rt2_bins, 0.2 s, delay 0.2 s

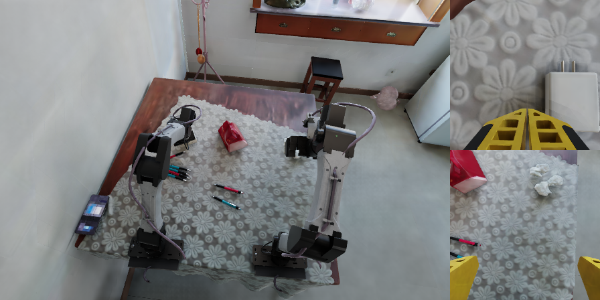R 277 -274 322, 49 -1 -87, 0 -100 1, 94. L 496 213 50, 45 24 -86, 45 -89 -1, 0. Camera -190 -15 968, 57 1 -82, 6 -100 3

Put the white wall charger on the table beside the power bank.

0 128 128 128 128 128 128 0 136 121 132 128 124 126 41
